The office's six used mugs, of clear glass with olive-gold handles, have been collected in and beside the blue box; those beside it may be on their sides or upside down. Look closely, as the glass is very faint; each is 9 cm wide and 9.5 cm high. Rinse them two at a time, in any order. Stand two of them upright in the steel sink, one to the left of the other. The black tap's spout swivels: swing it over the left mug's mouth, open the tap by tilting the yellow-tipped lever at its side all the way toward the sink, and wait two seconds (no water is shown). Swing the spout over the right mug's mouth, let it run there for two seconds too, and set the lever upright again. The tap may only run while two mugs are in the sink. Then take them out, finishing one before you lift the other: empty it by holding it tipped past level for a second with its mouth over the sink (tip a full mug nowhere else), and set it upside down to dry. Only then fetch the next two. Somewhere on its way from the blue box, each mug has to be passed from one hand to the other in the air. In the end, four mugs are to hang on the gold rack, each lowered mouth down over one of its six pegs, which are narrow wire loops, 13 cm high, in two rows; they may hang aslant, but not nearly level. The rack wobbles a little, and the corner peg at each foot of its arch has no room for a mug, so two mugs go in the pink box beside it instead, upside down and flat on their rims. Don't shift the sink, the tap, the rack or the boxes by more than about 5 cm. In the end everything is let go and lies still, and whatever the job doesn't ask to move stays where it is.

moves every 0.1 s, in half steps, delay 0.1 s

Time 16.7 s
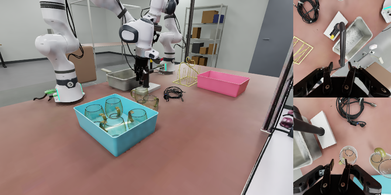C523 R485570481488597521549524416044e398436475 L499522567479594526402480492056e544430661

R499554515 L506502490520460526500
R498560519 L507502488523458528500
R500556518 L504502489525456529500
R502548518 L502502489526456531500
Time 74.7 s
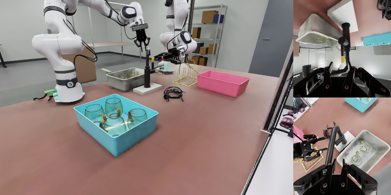C523 R493532569520595474402517490028e373450530 L515543550409523465536497407054e561432645

R541502484488508482500 L499502494
R541502484488508482528 L499502494
R541502484488508482528 L499502494
R541502484488508482528 L499502494
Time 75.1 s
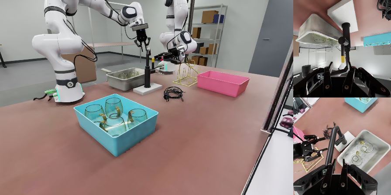C523 R492532569519595474402517490041e374451530 L515543550409523465536497407054e562432645

R544502486488506482515 L499502494
R544500486490506482500 L499502496
R542500486490506482500
R542500486490506482500
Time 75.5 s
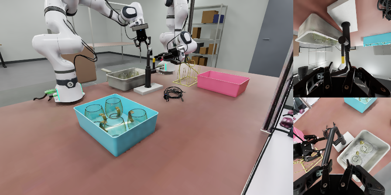C523 R493532569519595474402517491056e374451531 L515543549409523465536498407054e562432644

R542500486490506482500
R542500486490506482500
R542500486490506482500
R542500486490506482500
R542500486490506482500
R542500486490506482500
R542500486490506482500
R542500486490506482500
R542500486490506482500
R542500486490506482500
R542500486490506482500
R542500486490506482500
R542500486490506482500
R538500487490506482500
R532498488490506482500
R519494492490506482500
R505490497490506482500
R500472498488506482500
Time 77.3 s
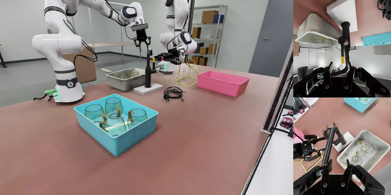C523 R493532569520594474402518491056e373451530 L515543549409522465536498407054e562432644

R493460497488506484500
R498448492491508486500
R503440485495510489500
R516452480509512494500
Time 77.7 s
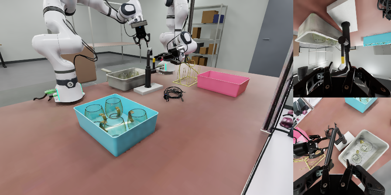C523 R492526571522594475403520491056e372450529 L515543549409522465536498407054e562432644

R524468478522516499500
R526490482536516504500
R527504485545516508500
R527516485545514508508
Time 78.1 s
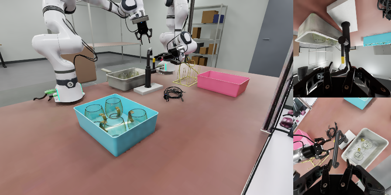C523 R497518569521597488402521501056e374447525 L515543549409522465536498407054e562432644

R522522487543510508508
R514524491534508506508
R509526496528506506500
R508526498526506506500
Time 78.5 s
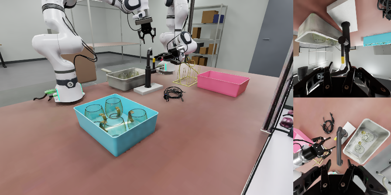C523 R501518567517598506402517509064e378442517 L515543549409522465536498407054e562432644

R508524500524506505500
R506524499519504504500e510492481
R504526501515504503500
R504526499513504501500
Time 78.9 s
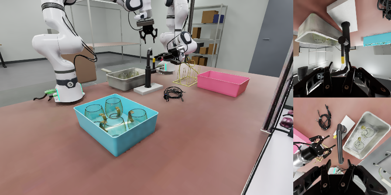C523 R504517567514597518402512513064e381440513 L515543549409522465536498407054e562432644

R502526500508504500500
R498526500
R496526501
R494524501
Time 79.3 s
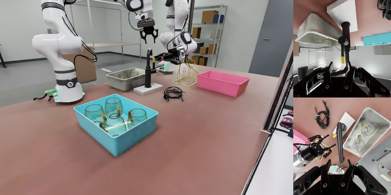C523 R505518566514596523402511515064e382439511 L515543549409523465536498407054e562432644

R494524501
R494522501
R496516501
R496508501
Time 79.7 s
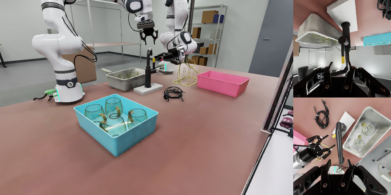C523 R504520566514596523402511516064e382439511 L515543549409523465536497407054e562432644

hold
hold
hold
R501496498
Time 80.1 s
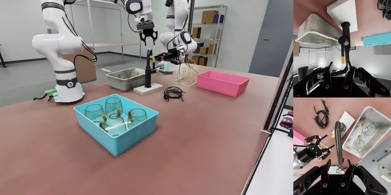C523 R504521567514596523402511515064e382439511 L515543549409523465536497407054e562432644

R501496498
hold
hold
hold
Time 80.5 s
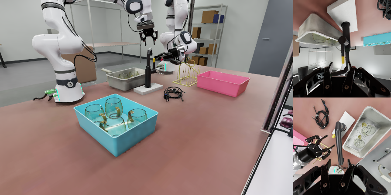C523 R504521567514596523402511516064e382439511 L515543549409523465536497407054e562432644

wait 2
R500504500
R500510502
R503524503
R505540505498498500500
R510554506
R514564505
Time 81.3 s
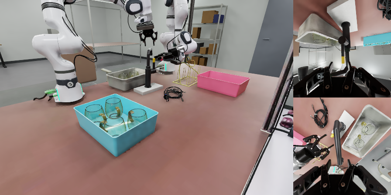C523 R503523568514596524402510515064e382439511 L515543549409523465536497407054e562432644

R517566502
R518564500495498497500
R520554497493498496500
R519544495493498496500
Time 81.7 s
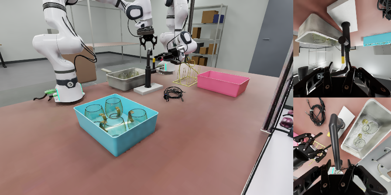C523 R503530570512596525401509515064e384440513 L515543549409523465536497407054e562432644

R519532494493500496500
R517522494493500496500
R517518494493500496500
R515516494495500497500
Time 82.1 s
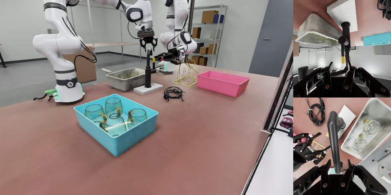C523 R504533570513596525401509514064e385441515 L515543549409523465536497407054e562432644

R515514494495500497464
R515514492495498497464
R515512494495498497464
R512508497495500497480
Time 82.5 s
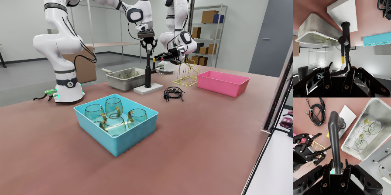C523 R505535569513596524401510514032e385442516 L515543549409523465536497407054e562432644

R508502500
R505496503
R501492504
R500492502
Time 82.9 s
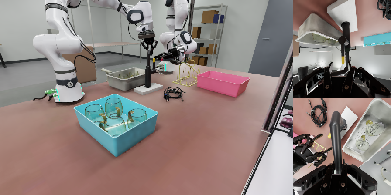C523 R506536569514596522402512514028e385443518 L515543549409523465536497407054e562432644

R498494500
R498498499
R496498499
R496498499
R496498499
R496498499
R489498498500494502500
R482498500500490502500
R463498500500474502500
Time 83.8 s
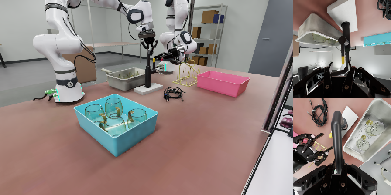C523 R506535569514596522402512513028e385443518 L515543549409523465536497407054e562432644

R447498500500460502500
R430498498502448501500 L497502497
R416502493503442503500 L492504494
R407504489503440505500e498454394 L480508486
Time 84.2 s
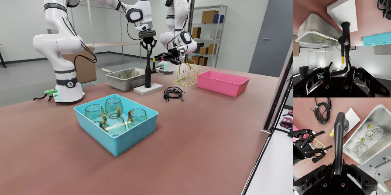C523 R503534569513597522401513497028e384442515 L515543549409523465536497407054e562432644

R403508488506438507500e504456384 L470512478
R404512483504438507500 L464514469
R412518482504442507500 L463516464499500502500
R425524485502452510500 L467516465
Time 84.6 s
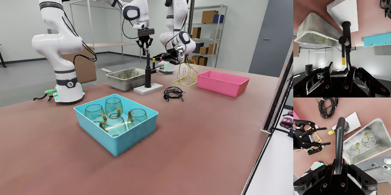C523 R492532566506596526406514468028e381437505 L511544548409524465535497406054e562432643

R435528484500458508500 L476514467
R445528484497464507500 L483512471
R451528485497468505500 L488510474
R454528486497472505500 L488510476
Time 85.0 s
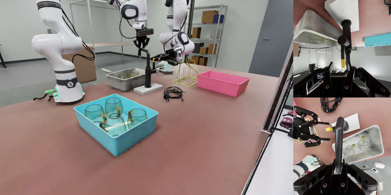C523 R487531565500596527412513454028e380435501 L509545547409524466535498406054e562433641

R456528486499476504500 L489508478
R462528488499482504500 L489508480
R462528488497482505500 L489506480
R460528487497480505500 L490506482
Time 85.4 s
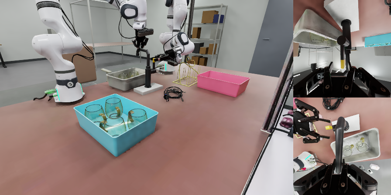C523 R484531564498596528417513446028e379435500 L509545546409524466535498406054e563433640

R462528486497482503500 L492506481
R465528490497488503500 L492506481
R469528491495492503500 L492506485
R470528493495494503500 L497506488
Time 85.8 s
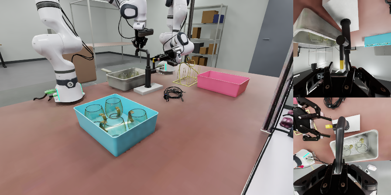C523 R483532563496596528420514442028e378435499 L508546545409523465535498406054e563434639

R472528492495494503500 L501504494
R473528492495494503500 L503502497
R477524491494496501500 L504498499
R486518491 L504496501
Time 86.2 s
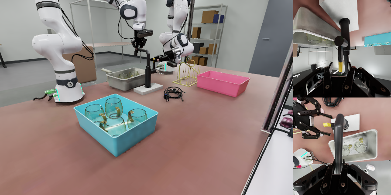C523 R481533563494596527420512441028e378435500 L507547544409522465535497406054e564435637

R494510491 L505496503
R499504494 L503496503
R503498495 L503496503
R505498497 L501496504
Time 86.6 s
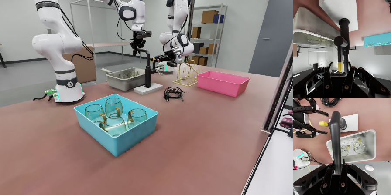C523 R479535562494597525421511440028e377435501 L508547543409522465535497407054e564435637

R506498499 L499496504
R506498499 L499496504
R506496501 L499496504
R505496503 L501496504
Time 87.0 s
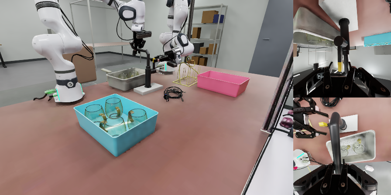C523 R479535562494597525421511440028e376435501 L507547543409522465535497407054e564435637

R503496503 L501498504
R503498505 L501498504
R503498505 L501498504
R503498505 L501498504
R503498505 L501498504
R503498505 L501500506
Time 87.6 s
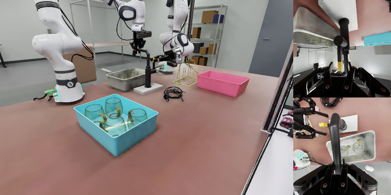C523 R479535561494597525421511440028e376435501 L508546543409522465535497407054e564435637

R503498505 L501500506
R501498506 L501500504
R501498504
hold
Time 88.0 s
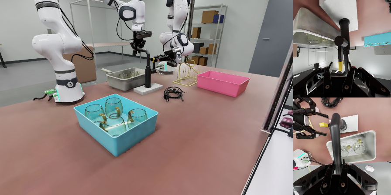C523 R479535562494597525421511440028e376435501 L508546544409522465535497406054e564434638

hold
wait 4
L500500500500502500480
L500500500500502500480
L500500500500502500482
